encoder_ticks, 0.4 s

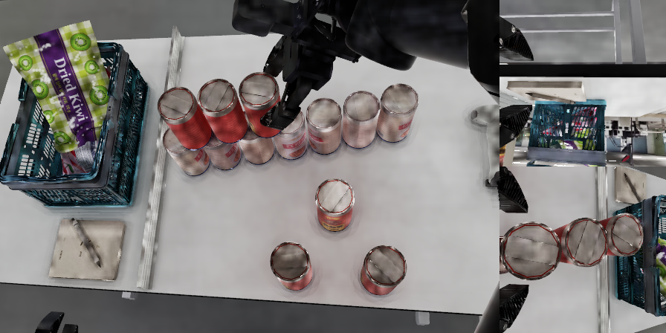R joints 76 -150 -42 -73 -69 2 41, 536 -117 214, 2 53 -85, 100 -4 0, 84. L joints 43 35 -29 -94 126 -24 -44, 183 289 32, 95 -4 -31, 31 -2 95, 54. Camera 145 -206 866, 38 16 -91, 3 -99 -16
2914,342,1568,1219,1258,2074,2514,84,2535,2447,1721,981,3478,1774,1544,54

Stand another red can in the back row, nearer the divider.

2954,312,1561,1258,1255,2067,2499,85,2535,2447,1721,981,3478,1774,1544,55
